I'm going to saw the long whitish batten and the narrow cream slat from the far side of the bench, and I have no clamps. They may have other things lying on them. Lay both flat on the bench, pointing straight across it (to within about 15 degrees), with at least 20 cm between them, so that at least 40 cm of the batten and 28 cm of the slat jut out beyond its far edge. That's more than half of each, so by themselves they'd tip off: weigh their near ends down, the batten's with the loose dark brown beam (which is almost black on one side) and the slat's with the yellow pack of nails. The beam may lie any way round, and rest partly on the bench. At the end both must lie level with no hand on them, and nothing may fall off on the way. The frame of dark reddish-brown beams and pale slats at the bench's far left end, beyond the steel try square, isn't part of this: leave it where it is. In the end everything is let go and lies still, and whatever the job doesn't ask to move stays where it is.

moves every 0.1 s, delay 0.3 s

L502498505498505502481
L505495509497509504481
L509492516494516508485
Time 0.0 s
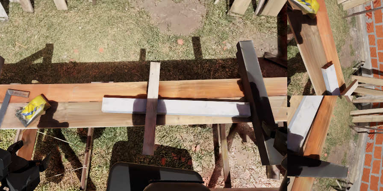C571 R621707306468559574592501540105e618721211 L407706276527559576594501465105e417717183

L512490521491522510495
L513489525489526512500e448447526
L513489526489526512500e452441530
L513490528489526513500
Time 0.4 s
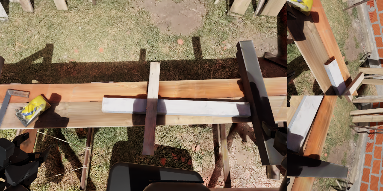C571 R621707306468559574592501540105e618721211 L409703281534566567586506450087e408710187

L516491529489527513500
L528497533491524509500
L538503537492520506500
L545515532496511501500
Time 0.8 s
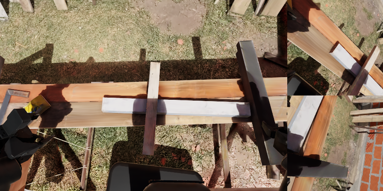C571 R621707306468559574592501540105e618721211 L416697294542584536554509416086e389684202

L547522526500502496500
L549530518502494491500
L548532516504489489500
L550536510504486488500
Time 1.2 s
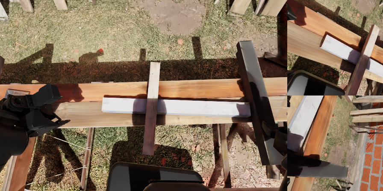C571 R621707306468559574592501540105e618721211 L432700307545586525538507408086e385664216

L551537508505484487500
L552535506504482488500
L553534504503481489500
L556530503503479491500
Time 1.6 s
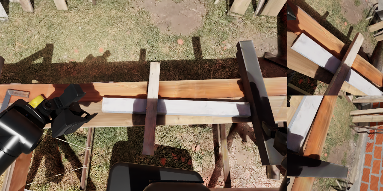C571 R621707306468559574592501540105e618721211 L455713317552573545558508419086e386655224

L558530500502478492500
L562524498500477494500
L563520497499475495500
L563512496498475497500
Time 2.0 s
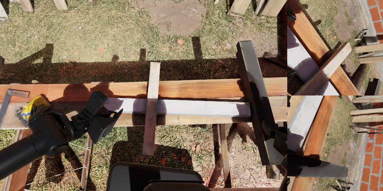C571 R621707306468559574592501540105e618721211 L473722322545562564580504440086e391651236

L560509495496476499500
L549503498497481499500
L538502499498485499500
L518501500499491500500
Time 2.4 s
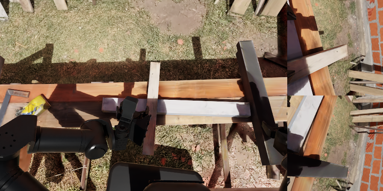C571 R621707306468559574592501540105e618721211 L496729323520561577597501474086e410652266

L508500500
hold
hold
hold
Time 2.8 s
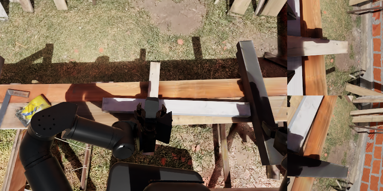C571 R621707306468559574592501540105e618721211 L509729322506563577600500492086e428659279

hold
L501509504
L502517508
L501522510
L500523510
L500519508
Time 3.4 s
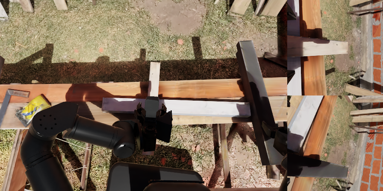C571 R621707306468559574592501540105e618721211 L509731324506563577600500492086e428660279

L499515505
L499508503500500500460e505499502
L499504500500500500460e504496502
L500500500500501500460
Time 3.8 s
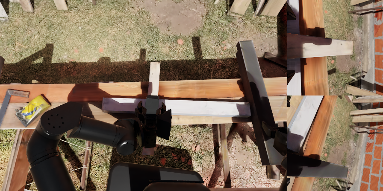C571 R621707306468559574592501540105e618721211 L509739327506563577600500492086e431664280

L500500500500501500460
L499500500500500500460
L499500500500500500460
L499500500500500500460
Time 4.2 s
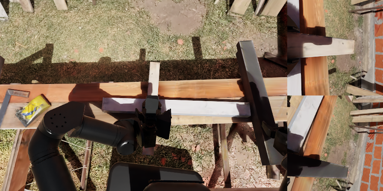C571 R621707306468559574592501540105e618721211 L510740327507563577600500492047e431664280

L499492500
L500484500
L501475501
L503471502
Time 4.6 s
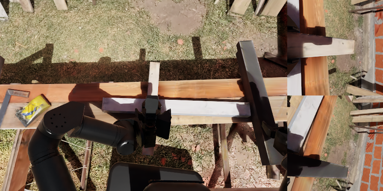C571 R621707306468559574592501540105e618721211 L509740327506563577600500492047e431663280

L503481502
L503491501
L501498500
L501498501
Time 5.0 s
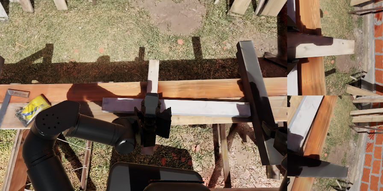C571 R621707306468559574592501540105e618721211 L509732327506563577600500492047e429659280

L501498501
L501498501
L501498501
L501498501
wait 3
L491499503
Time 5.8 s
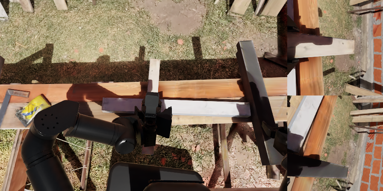C571 R621707306468559574592501540105e618721211 L509731327507563577600500492047e428658279

L481499505
L466501507500498501490
L456502508
L448501510500498500490
L446501511
L446501511499498501490
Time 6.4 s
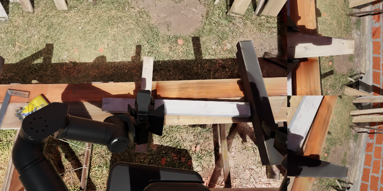C571 R621707306468559574592501540105e618721211 L499731330506563578600500493047e421656275

L445501511499497501490
L445501512
L445502512500498500490
L445503512500497500490
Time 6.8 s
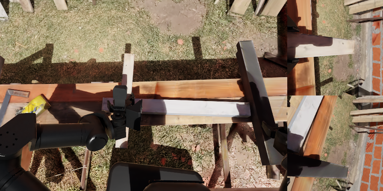C571 R621707306468559574592501540105e618721211 L478731334504563577600500495047e406654263

L445504513500497500490e478508468
L444507513e481510470
L444507513500497501490
L446509512500497501490
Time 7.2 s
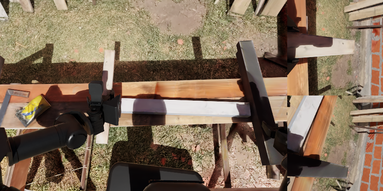C571 R621707306468559574592501540105e618721211 L456731338502563578600499498047e395654249

L449513511500497500490
L452514510
L456514509
L465517507499498500490
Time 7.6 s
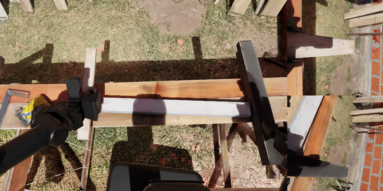C571 R621707306468559574592501540105e618721211 L434735343500563578600500501047e390657239

L472520506
L485524502
L492525500
L499521498
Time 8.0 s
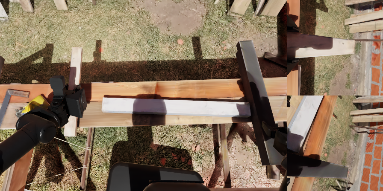C571 R621707306468559574592501540105e618721211 L417741347498563578600499503047e389659237

L499516498
L500509499
L501505499
L501502499
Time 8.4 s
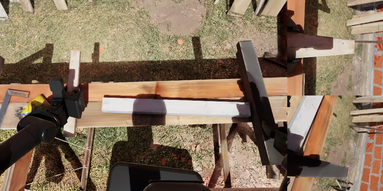C571 R621707306468559574592501540105e618721211 L415748347498563577600500504047e390660239

L501502499
L501502499
hold
hold
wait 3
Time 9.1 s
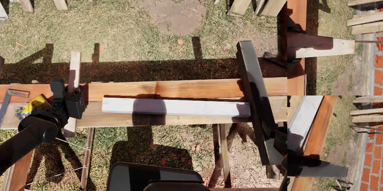C571 R621707306468559574592501540105e618721211 L415749347498563577600500503047e390661240

L500500500500500500524
L500500500500500500524
L500500500500500500521
L500500499500500501507
hold
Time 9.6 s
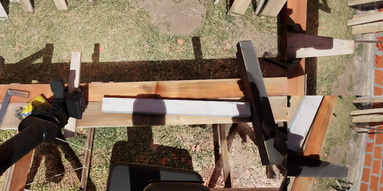C571 R621707306468559574592501540105e618721211 L416749347498563577600500503056e390661240

hold
hold
L499493494
L499486488
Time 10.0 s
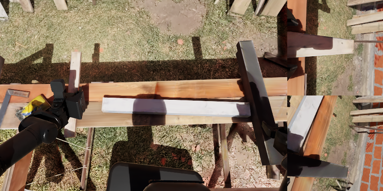C571 R621707306468559574592501540105e618721211 L416749347497563577600500503070e390661239

L488480482495505502535
L477478478490511504535
L462480484486516507525
L454486490483519508508
L446490490482519509500
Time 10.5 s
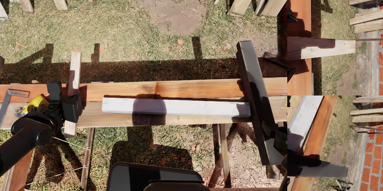C571 R621707306468559574592501540105e618721211 L411743339502570572600503495097e388659232

L446492487482519510500
L446498481482519511500
L447500479482519510500
L449502477482518509500
